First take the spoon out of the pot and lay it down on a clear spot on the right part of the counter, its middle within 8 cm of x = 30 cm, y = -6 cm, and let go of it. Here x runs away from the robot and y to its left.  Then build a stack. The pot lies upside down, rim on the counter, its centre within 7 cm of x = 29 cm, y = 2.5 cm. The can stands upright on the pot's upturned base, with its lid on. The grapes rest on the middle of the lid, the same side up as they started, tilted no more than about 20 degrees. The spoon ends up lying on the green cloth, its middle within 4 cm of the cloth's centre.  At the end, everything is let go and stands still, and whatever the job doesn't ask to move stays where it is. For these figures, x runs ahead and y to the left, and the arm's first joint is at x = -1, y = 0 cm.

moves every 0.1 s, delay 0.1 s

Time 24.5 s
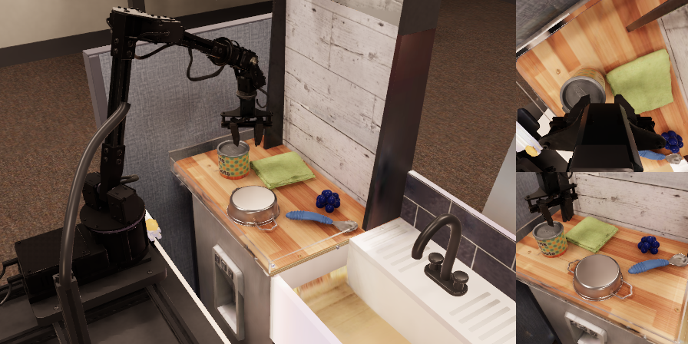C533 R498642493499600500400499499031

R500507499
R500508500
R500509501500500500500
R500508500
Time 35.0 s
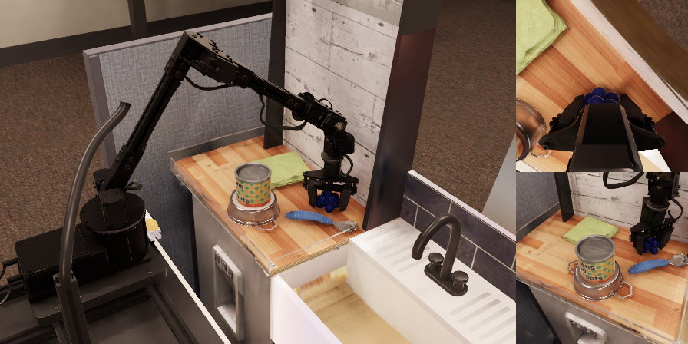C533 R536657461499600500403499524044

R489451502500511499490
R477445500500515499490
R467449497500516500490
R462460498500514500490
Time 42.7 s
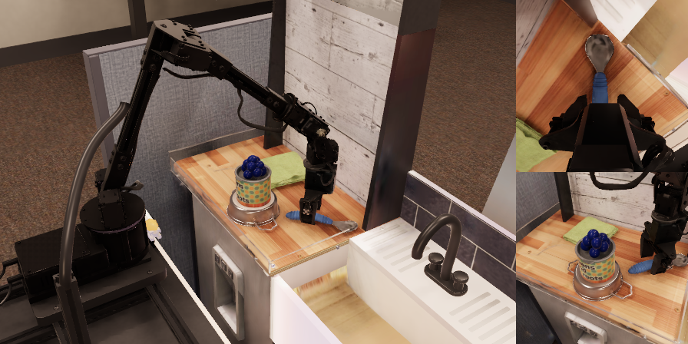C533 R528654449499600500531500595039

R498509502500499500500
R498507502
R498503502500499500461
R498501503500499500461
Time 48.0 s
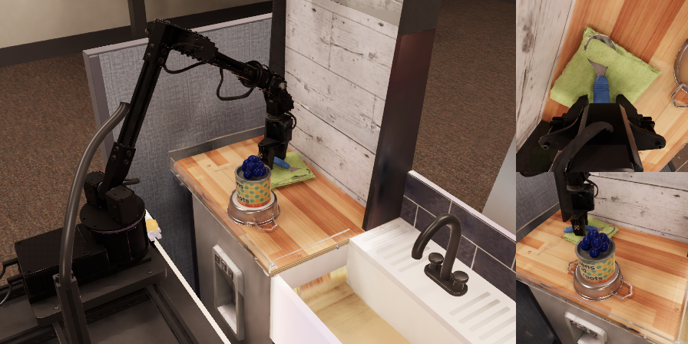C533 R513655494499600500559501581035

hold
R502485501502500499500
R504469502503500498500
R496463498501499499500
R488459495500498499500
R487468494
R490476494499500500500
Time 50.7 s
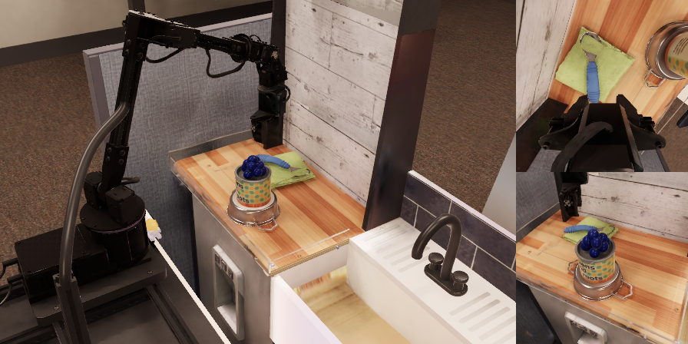C533 R509639492500600500559500581035

done
